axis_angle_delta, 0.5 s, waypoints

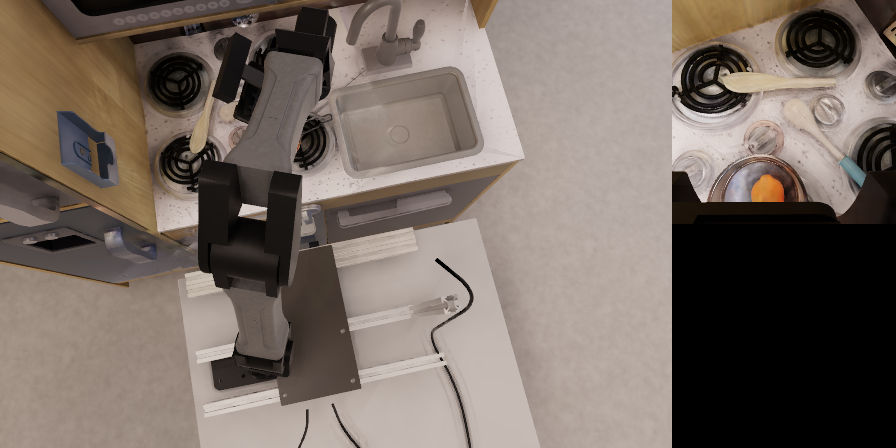R 386 -88 142, 27 51 -82, 91 -42 3, 44. Camera 24 -116 901, 21 -4 -98, -20 -98 0

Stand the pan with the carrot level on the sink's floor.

position: -1.9 2.3 4.0; rotation: 0.13 -0.07 -0.99 25.8; gripper: 3.6
